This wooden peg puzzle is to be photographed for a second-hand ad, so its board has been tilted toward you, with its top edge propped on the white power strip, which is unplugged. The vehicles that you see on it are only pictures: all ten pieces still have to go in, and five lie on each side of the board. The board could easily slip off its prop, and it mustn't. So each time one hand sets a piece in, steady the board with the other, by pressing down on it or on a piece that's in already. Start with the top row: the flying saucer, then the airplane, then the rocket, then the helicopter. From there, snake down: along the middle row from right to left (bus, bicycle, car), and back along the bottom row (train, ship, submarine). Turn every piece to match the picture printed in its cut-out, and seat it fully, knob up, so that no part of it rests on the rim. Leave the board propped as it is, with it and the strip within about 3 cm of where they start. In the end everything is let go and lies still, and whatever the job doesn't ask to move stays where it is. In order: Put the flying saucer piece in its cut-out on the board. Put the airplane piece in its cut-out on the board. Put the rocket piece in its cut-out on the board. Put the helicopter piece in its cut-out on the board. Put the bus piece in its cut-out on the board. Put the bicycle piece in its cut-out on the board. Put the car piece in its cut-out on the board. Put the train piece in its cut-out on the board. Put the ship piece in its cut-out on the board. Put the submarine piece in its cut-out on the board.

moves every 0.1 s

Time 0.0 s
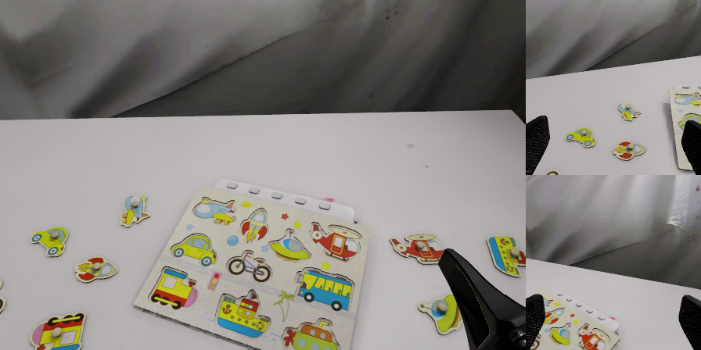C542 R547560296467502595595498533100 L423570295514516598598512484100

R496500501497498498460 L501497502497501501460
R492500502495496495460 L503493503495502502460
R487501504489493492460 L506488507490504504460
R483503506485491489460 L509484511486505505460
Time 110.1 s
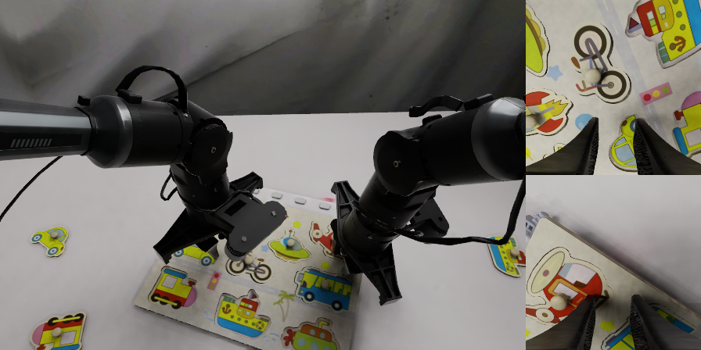C542 R527611325487597520524523406026 L480606329503599510430509429026

R499502501 L455491507496487499500
R499502501 L456492507497488499500
R499502501 L457492507497488498500
R499502501 L458492508498489498500
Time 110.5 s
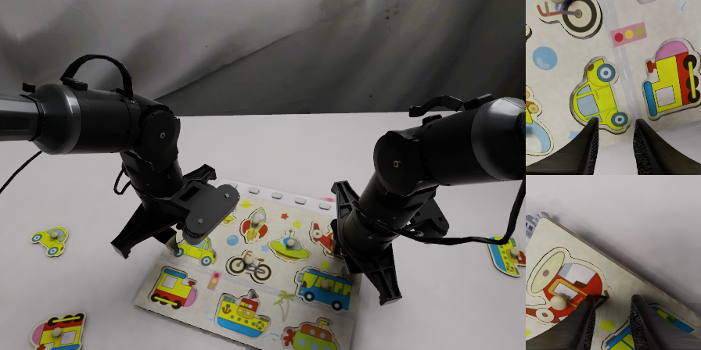C542 R527611325487597520524523406026 L465606332501600506441506420026

R499502501 L458492509498489498500
R499502501 L459493509499489498500
R499502501 L458493509499489498500
R499502501 L458493509499488498500
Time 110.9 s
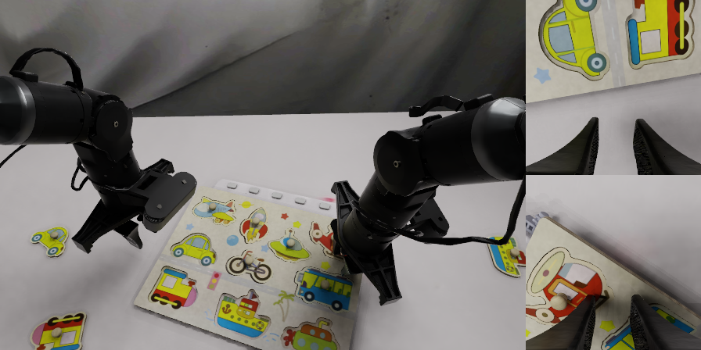C542 R527611325487597520524523406026 L451606334501600504451504413026

R499502501 L459493510499489498500
R499502501 L459493510499489499500
R499502501 L459493510499489499500
R499502501 L459493510499489499500
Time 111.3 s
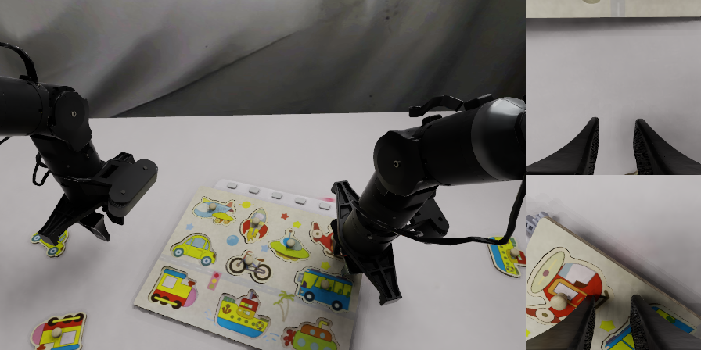C542 R527611325487597520524523406026 L437607338501600503463503407026

R499502501 L458494509498489499500
R499502501 L458495509498489499500
R499502501 L458496510498489499500
R499502501 L459500510497488499500
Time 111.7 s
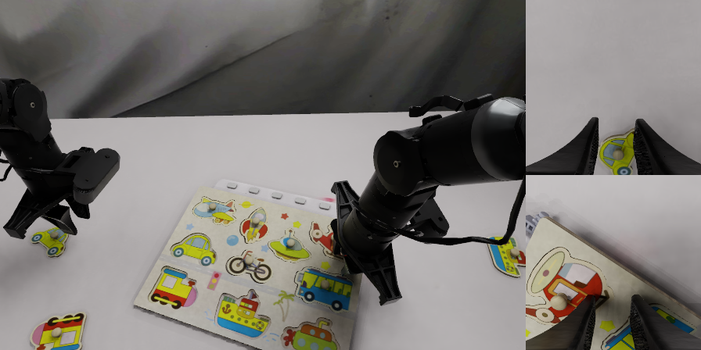C542 R527611325487597520524523406026 L423607341500600502476502403026

R499502501 L461501509497488500500
R499502501 L468501507498489500500
R499502501 L476505505498490500500
R499502501 L482508504498491500500
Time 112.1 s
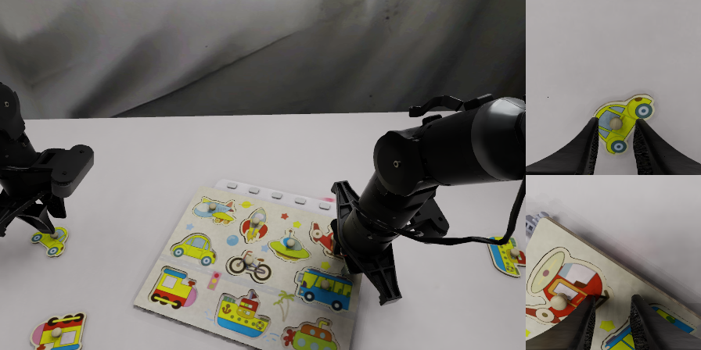C542 R527611325487597520524523406026 L413610343500600499487500401026

R499502501 L487509503498492500500
R499502501 L492508503500494500500
R499502501 L495506503501497500500
R499502501 L496505504
